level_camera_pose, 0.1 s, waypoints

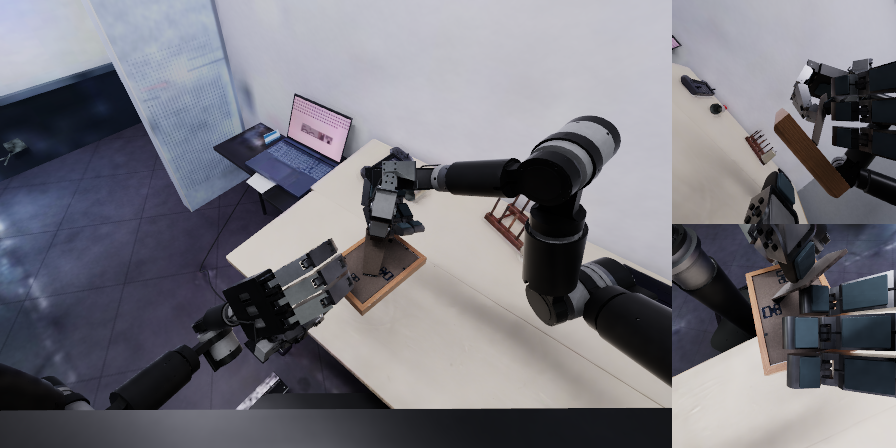R 80 474 370, -9 75 -66, -18 -66 -72, 0, tips -112 -76 121, -90 -86 112, -55 -87 103, -34 -107 98. L -10 541 300, 65 38 66, 26 -93 27, 76, tips -112 55 138, -130 139 134, -107 160 134, -81 179 130. Base. Camera 812, 0 76 65, 100 -1 0
R520618342491575434482434428000t500500500i500500500m500500500r500500500 L497635325565538566526407527076t500500500i500500500m500500500r500500500 B500500500

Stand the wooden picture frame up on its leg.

R520618342491574434481433428000t499500500 L500635328565538566526407528075t500499501i500500499 B499500499
